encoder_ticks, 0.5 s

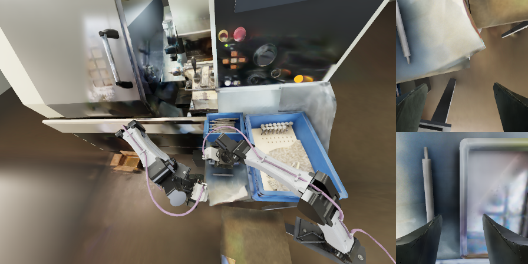R joints 71 131 114 -49 -18 -38, 138 102 76, -17 47 -87, 92 38 2, 51. L joints -114 60 45 -41 -21 -28, -58 156 134, 12 -62 -78, -98 -18 -1, 82. Camera -51 -5 805, 37 39 -84, 43 -88 -22
2856,3543,3346,1496,1843,1619,51,756,2730,2557,1582,1809,1735,82

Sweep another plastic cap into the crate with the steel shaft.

2877,3443,3411,1392,1847,1642,87,756,2730,2557,1582,1809,1735,83
